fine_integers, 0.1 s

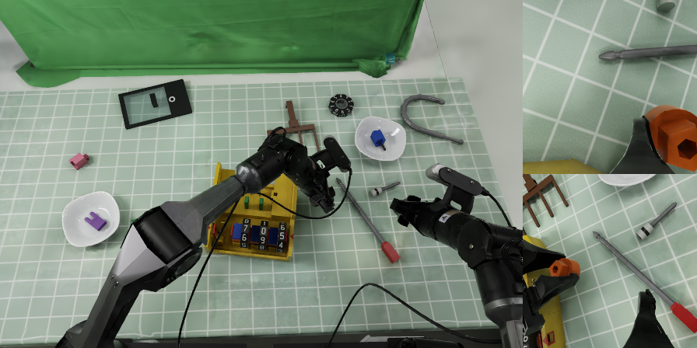R 255 -288 173, 52 11 -85, -28 -91 -29, 43. L 339 -146 68, 5 -47 -88, -92 -37 15, 39. Camera -1 -1 860, 44 0 -90, 0 -100 0
25477,-28770,17323,-27814,5246,-7555,4324,33866,-14597,6796,22908,-14857,4268,3905

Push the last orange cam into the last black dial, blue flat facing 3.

24689,-26798,15968,-26429,7193,-5461,4376,33448,-13875,9221,23043,-11909,4427,0
